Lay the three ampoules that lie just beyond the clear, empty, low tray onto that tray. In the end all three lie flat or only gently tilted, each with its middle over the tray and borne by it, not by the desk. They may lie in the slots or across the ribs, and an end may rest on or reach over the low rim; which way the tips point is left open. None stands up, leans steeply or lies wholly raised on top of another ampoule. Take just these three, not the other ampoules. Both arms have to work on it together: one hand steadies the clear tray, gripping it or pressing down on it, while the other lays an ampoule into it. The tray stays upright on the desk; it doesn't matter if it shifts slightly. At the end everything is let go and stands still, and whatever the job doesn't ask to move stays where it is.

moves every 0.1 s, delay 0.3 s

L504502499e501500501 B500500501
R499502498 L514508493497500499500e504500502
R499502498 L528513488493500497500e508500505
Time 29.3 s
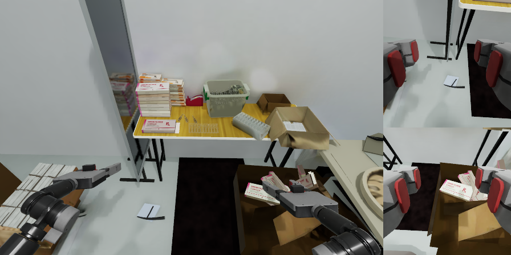C541 R602685366500566575600498502103e606624227 L396684387499565576600498503103e394622248 E500541

R500502499 L540515483491500496500e513500508
L549514478490500496500e516500508
L555513473489500497500e519499509
R499501499 L558508470489500498500e522498511
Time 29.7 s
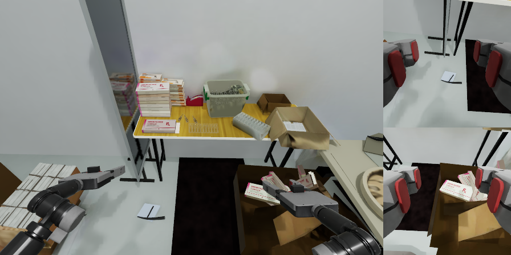C541 R602685366500566576600498502106e606624227 L406688383501571570600495503106e397622250 E500541

R499501499 L557501467490499499500e523497511
L552495466490499500500e525496511
L547488466491498501500e526494512
L541481467493497501500e525493511
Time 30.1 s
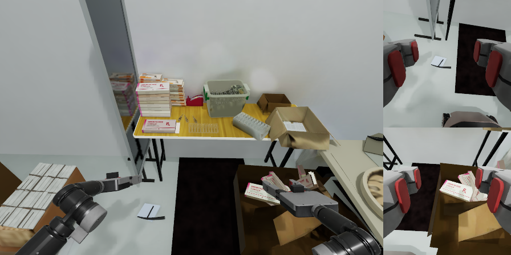C541 R602685366500566576600498502106e606624227 L426691372503580559600492506106e404621254 E500541

L534477469495497502500e524492509
L526475473497496503500e523492508
L519473476498496504500e522491508
L514474480499496503500e519492506
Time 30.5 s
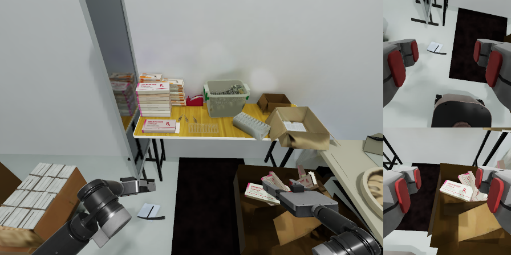C541 R602685366500566576600498502106e606624227 L444685357500587549599494511106e415618259 E500541

L510478484500497502500e514493504
L506484488501497502500e510495503
L503491493e506497502
L501497497e503499501
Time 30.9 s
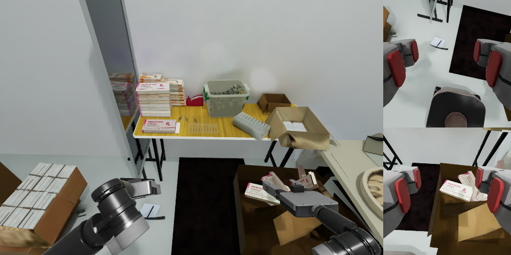C541 R602685366500566576600498502106e606624227 L452673347492588547598499518106e424615262 E500541

hold
hold
hold
hold
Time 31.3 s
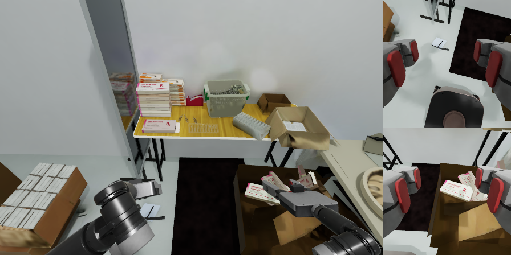C541 R602685366500566576600498502106e606624228 L453671345491588547598500520106e425614262 E500541

hold
R493502500500501503500e499500501
R472505502498502511500e495501506
R444508503496504521500e490502512
R419505505494506529500e486502517
R401501502491506534500e483501521
R388493499489505537500e481500524
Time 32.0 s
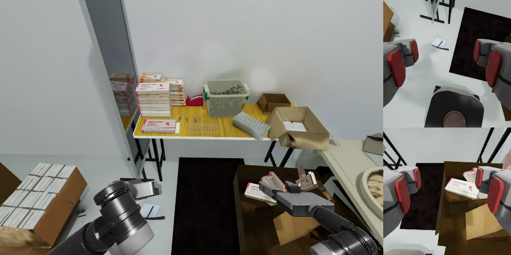C541 R590687366492567574599515498106e604624230 L453671345491588547598500520106e425614262 E500541

R384485494487504537500e480499525
R387478489485503534500e480497525
R397474485484502530500e482496524
R413473483485501525500e484495520
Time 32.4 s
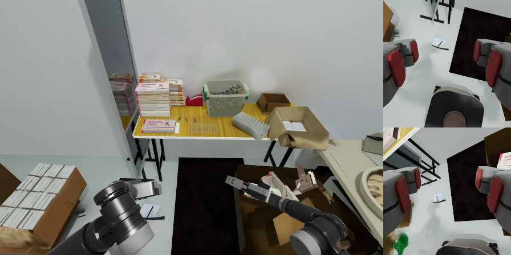C541 R550687365465567566581557485106e598624238 L453671345491588547598500520106e425614262 E500541

R436477485488500518500e488496515
R462485490493500510500e493497509
R486494497498500503500e497499503
R498500500
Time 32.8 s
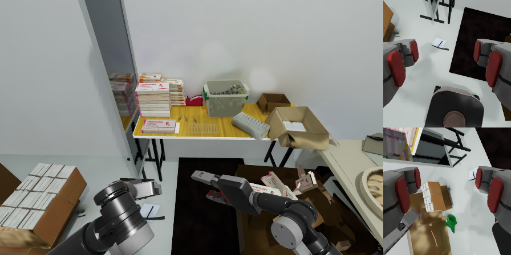C541 R507676358438559551549580466106e591623247 L453671345491588547598500520106e425614262 E500541

R500501500
hold
hold
B505501498
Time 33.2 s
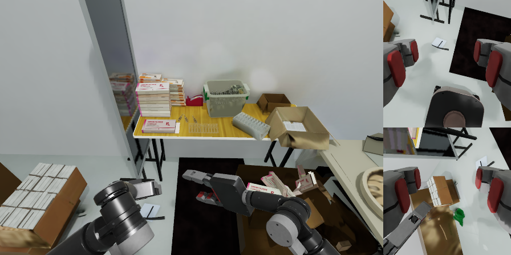C541 R503674357436559550546581464106e590622249 L453671345491588547598500520106e425614263 E500541

B510503496
B514504494
B518505493
B518505492
B519505492
B519505492
B519505492
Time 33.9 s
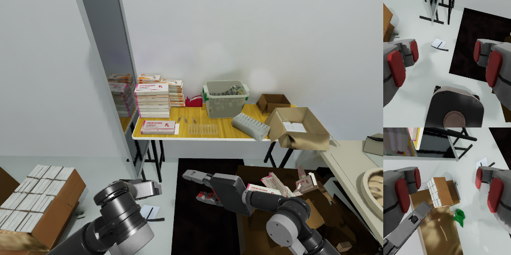C541 R503677359437559551546581463106e588625250 L452673349491588547598500518106e424616266 E500541

B519505492
B518505492
B518505492
B518505492
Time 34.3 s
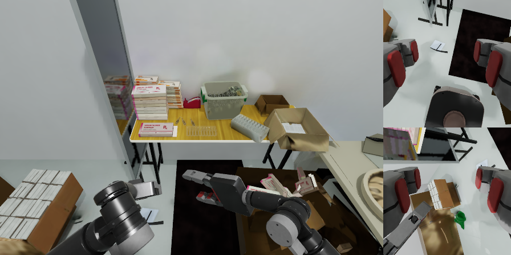C542 R500682356437559551546581464106e586630247 L449678345491588547598500519106e422621262 E500541

B519505492
B519505491
B519505491
B519505491
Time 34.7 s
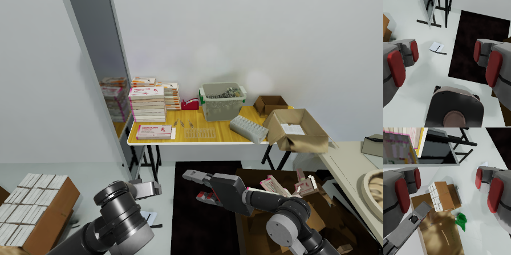C541 R505678358436559550546581464106e592626250 L455674346490588547598500520106e428618263 E500541

B518505492
B518505492
B518505492
B518505492
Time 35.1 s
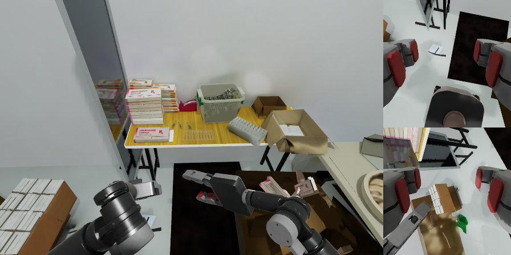C542 R502678356437559551546581463106e587626246 L451674345492588547598500518106e423618263 E500541

B519506492
B519506492
B519506492
B519505492
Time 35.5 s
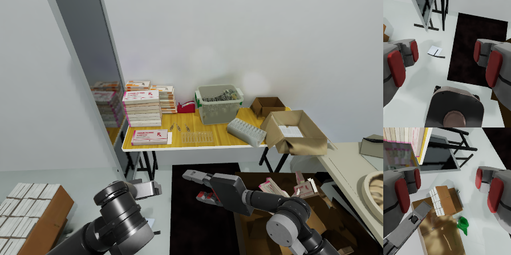C542 R501678357437559551546581464106e587626248 L451674346491588547598500519106e423617263 E500541

B519505491
B518505492
B518505491
B518505491
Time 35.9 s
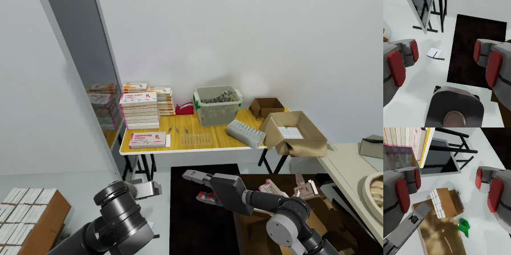C542 R504678357437559551546581464106e590626248 L453674346491588547598500519106e426618263 E500541

B518505491
B519505492
B519505492
B519505492
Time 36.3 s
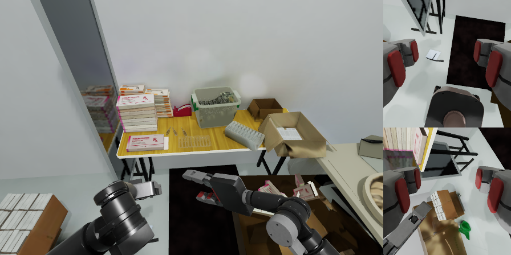C541 R503676358437559551546581464106e589624249 L453672347491588547598500519106e425615264 E500541

B519506492
B518506492
B518506492
B518505492
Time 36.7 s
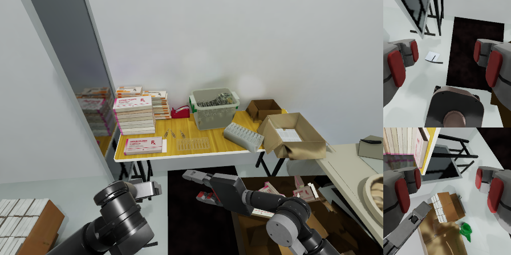C542 R504678356436559550547581464106e592626248 L454675344490588547598500521106e427618261 E500541

B518505492
B519505492
B519505491
B519505491
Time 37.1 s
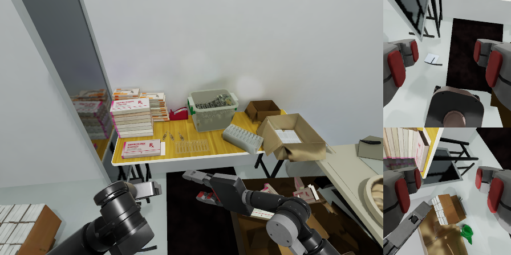C542 R503679356437559551546581463106e588628247 L452676345491588547598500519106e424619263 E500541

B519505491
B518505492
B518505492
B518506492
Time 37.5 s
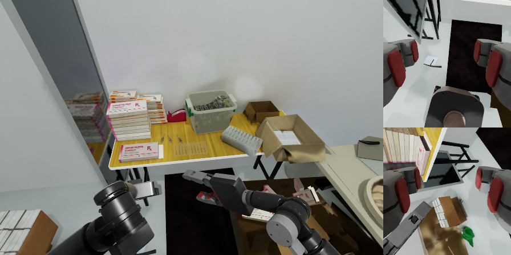C542 R504676357437559551545581463106e589624247 L454672347492588548598500518106e425615265 E500541

B518506492
B519506492
B519505492
B519505492
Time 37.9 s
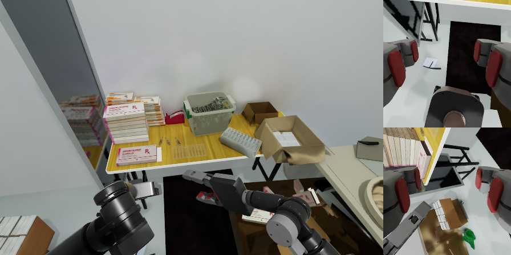C542 R505675358437559551546581464106e591623249 L455671347491588547598500519106e427614265 E500541

B519505491
B518505491
B518505492
B518505492
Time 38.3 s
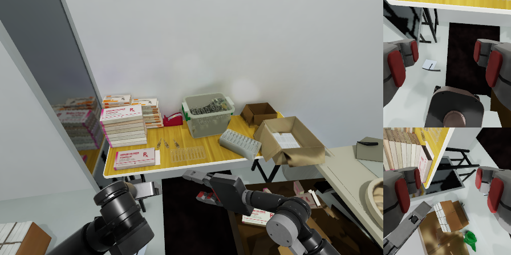C542 R501679357437559551546581463106e586627247 L451675346491588547598500518106e422618263 E500541

B518505492
B519506492
B519506492
B519506491
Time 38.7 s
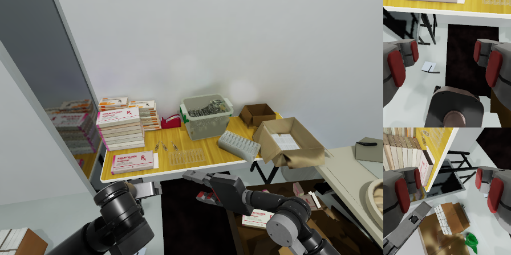C542 R506679357436559550546581464106e592627249 L456675346491588547598500520106e428618263 E500541

B519505492
B518505492
B518505492
B518505492
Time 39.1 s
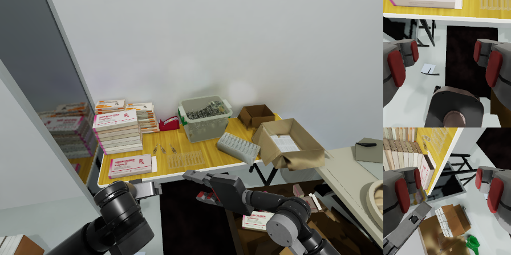C542 R502677357436559550546581464106e588625249 L451673346491588547598500520106e424617263 E500541

B518505492
B519505491
B519506491
B519506492
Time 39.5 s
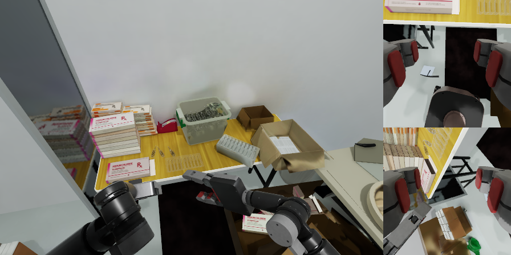C542 R503676358437559550546581464106e590624250 L453672347491588547598500519106e425615264 E500541

B519506492
B518505492
B518505491
B518505491
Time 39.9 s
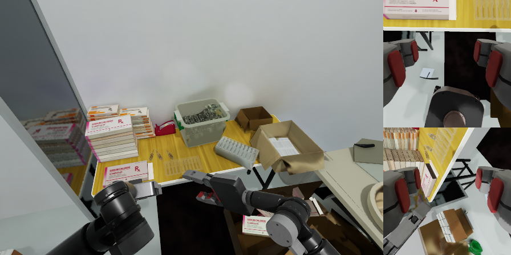C541 R504678357436559550546581464106e590626248 L454674346491588547598500520106e426617263 E500541

B518505492
B519505492
B519505492
B519505492
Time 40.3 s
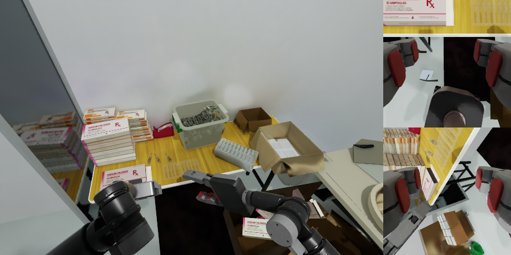C541 R502675359437559551546581463106e588623250 L452671349491588547598500519106e424615266 E500541

B519505492
B518505492
B518505491
B518505492
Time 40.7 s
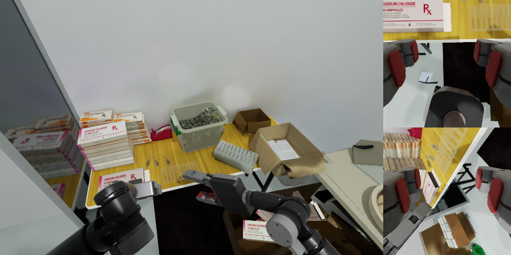C541 R501676359437559551546581463106e586624249 L451672349492588547598500518106e422615266 E500541

B518505492
B519505491
B519505492
B519505492
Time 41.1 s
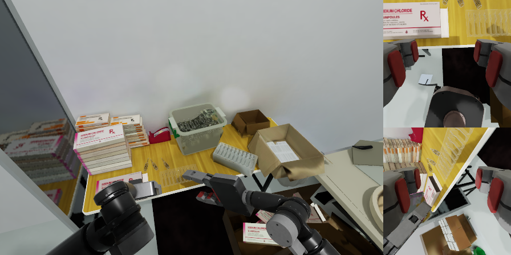C543 R503682354437559551546581464106e589630245 L453678344491588547598500519106e425622261 E500541

B519504492
B519504492
B519504492
B519504491
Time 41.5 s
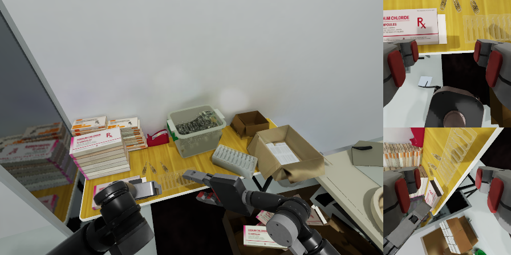C541 R505682360437559551546581464106e591630251 L455678349491588547598500519106e427621266 E500541

B519504491
B519504492
B518504492
B518504492
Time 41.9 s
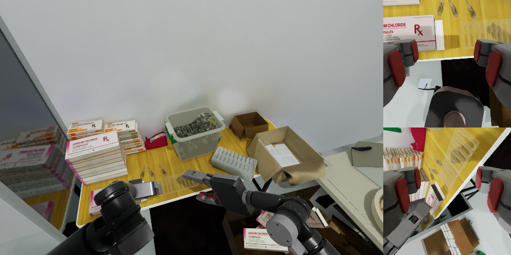C541 R501676358437559551546581464106e587624249 L451672347491588547598500519106e423615264 E500541

B518504492
B519504492
B519504491
B519504492
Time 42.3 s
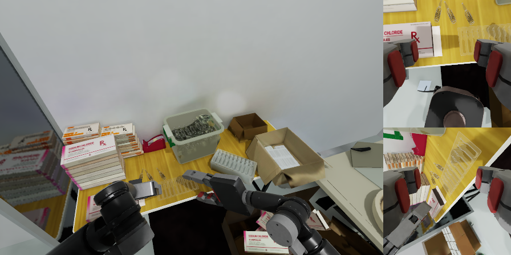C541 R502673357436559550546581464106e589621249 L452669345491588547598500520106e425612262 E500541

B519504492
B519504492
B519505492
B519505491
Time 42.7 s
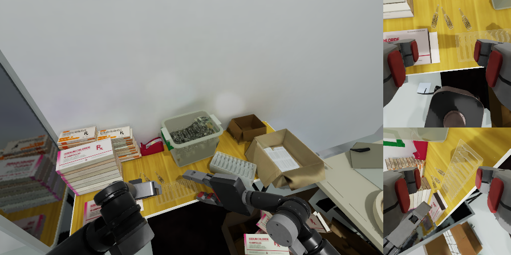C542 R504679356436559550546581464106e591627248 L454675345491588547598500520106e427618262 E500541

B519505491
B519504492
B519504492
B518504492
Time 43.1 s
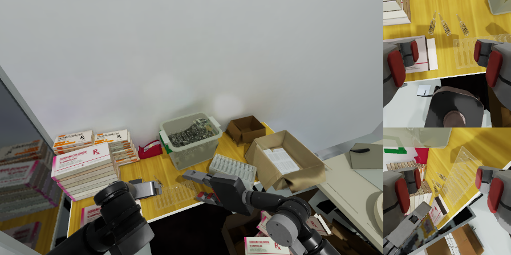C542 R505678358436559550546581464106e592626250 L455674347491588547598500520106e427618264 E500541

B518504492
B514503494
B509502496
hold
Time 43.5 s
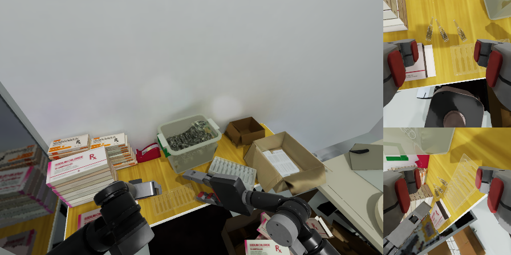C541 R504677357437559551546581464106e590625248 L454673346491588547598500519106e426616263 E500541

hold
hold
hold
hold
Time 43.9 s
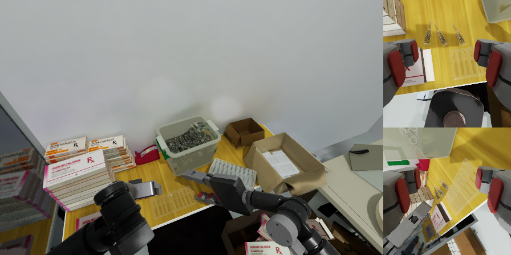C540 R502675359437559551546581463106e587623249 L452671348491588547598500519106e423614266 E500541

R496504501500500500483 L498503505500498500491
R492508503500499500483 L496506510500495500491
R495505502500499500505 L496505506500496501500
R496505502500499500470 L497504506501497501481
R494507503500499500473 L496506510501495500481
R493508503500500500510 L495508511500494500500
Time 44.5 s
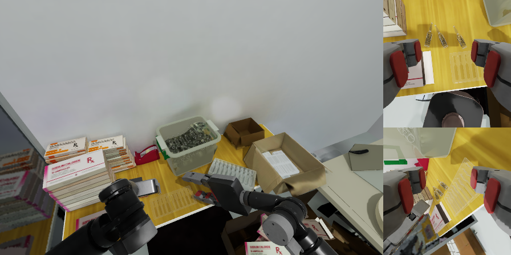C540 R500677359437559550547581464087e587622250 L451672350489587547597500523097e424613267 E500541

R492508503 L495507511500494500500
R495505502e504499507 L496504507501496500500
R496505502500499500470e507499508 L496504507501496501474e496497508
R496507502500498500471 L496507509500495501475e496494511
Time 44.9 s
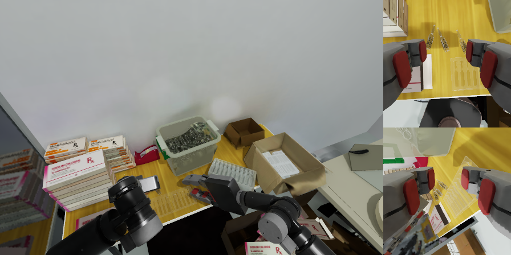C540 R497680361436558550546581464060e586622252 L449675355485587547595500530079e425612269 E500541

R496508502500499500508 L494506512501495501500
R496507502 L495507511501494500500
R495508502 L495507511501494500500
R496507502 L496505509500496500500
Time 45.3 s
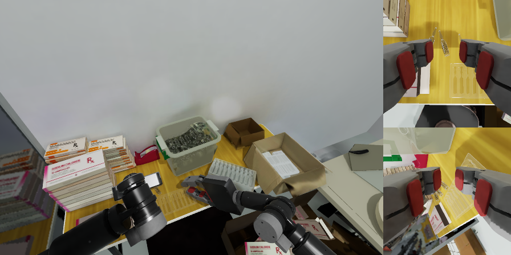C540 R495681361435558549546582465029e587621255 L448677358482586547593501536053e425610272 E500541

R498507501 L496505508500496500480
R499508500e504499505 L496506508501495500480
R499508500e505499505 L497506507501495501500e499491512
R500507500 L497505507501495501500e499490513
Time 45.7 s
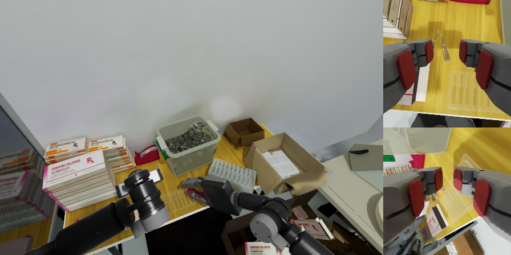C540 R494685362436558549547581465030e586620256 L445680362478586546590500544032e426607275 E500541

R500507500 L496503508501496501500
R500505500 L498502504
R501504500 L499503503500499500495
R501503500500499500505 L499505503
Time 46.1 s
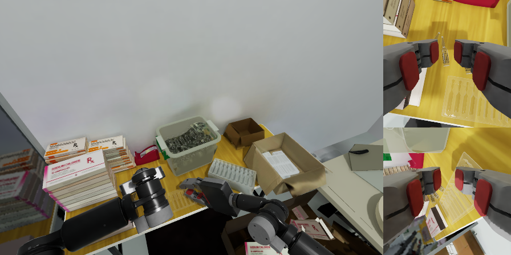C540 R493688362435558549546582465032e587620257 L444682365473585545587500550034e426604278 E500541

R501503499 L499505502
R501503500 L499504502
R501504500 L499504502500499500500
R501503499 L499504502e497496506
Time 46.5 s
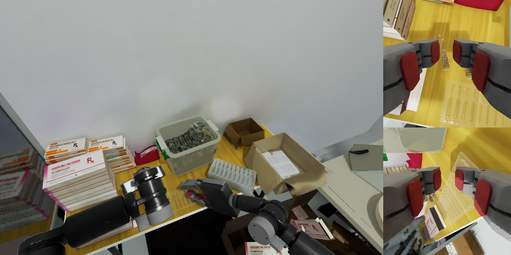C540 R493689362435558549546582465029e587620257 L444684366473585545586500551029e427602279 E500541

R501502499 L499503502e497497505
R500503500 L498502503
R500502500 L499503502
L499502501
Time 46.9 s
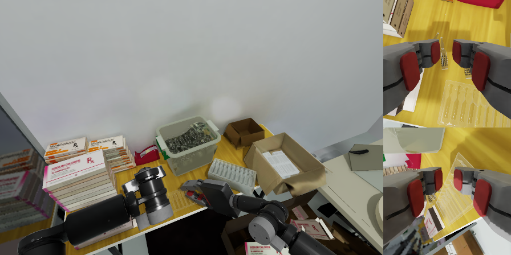C540 R494690362435558549546582465030e588620258 L444686367473586544586500552029e427602280 E500541

R501501500 L500502500
R501502500 L500502500
L500502500
L500502500
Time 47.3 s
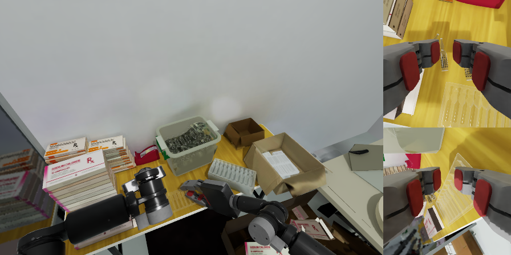C540 R494690362435558549546582466030e588620258 L444687367473585544586500551029e426601281 E500541

R501501499 L500503500
R501502499 L500503500
L500502500
L500502501
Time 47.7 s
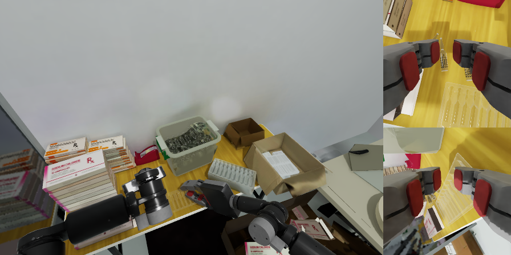C540 R494690362435558549546582466030e588620258 L444687368473585545586500551028e426601281 E500541

R500501500 L500503501
R501502500 L500503500
R501502500 L500502500
hold
